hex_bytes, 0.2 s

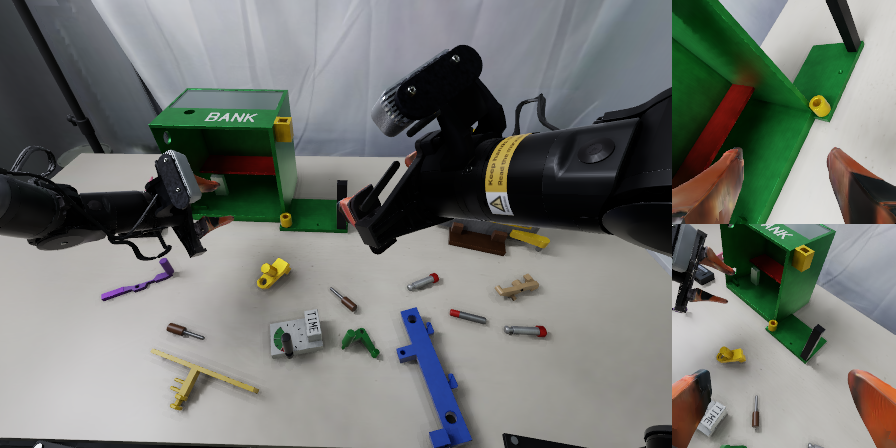R 53 192 259, -47 54 70, 77 -15 63, 99. L -210 352 413, 54 48 69, 41 56 -72, 56. Camera 481, 0 70 72, 100 0 0

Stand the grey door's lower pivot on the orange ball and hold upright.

87C8AC6DB80987D8880127D390383371E88D7ED71B
